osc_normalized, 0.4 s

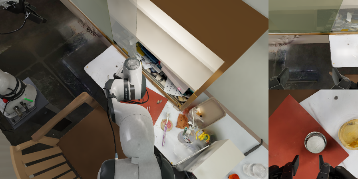R 491 42 50, 0 -1 -100, 50 87 -1, 45. L 350 527 390, 46 -1 -89, -3 -100 0, 89. Camera 246 -229 1116, 23 24 -94, 73 -68 0

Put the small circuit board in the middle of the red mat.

[0.169, -0.298, 0.015, -0.001, -0.004, 0.146, 0.28, 0.000, 0.000, 0.000, 0.000, 0.000, 0.000, -1.00]
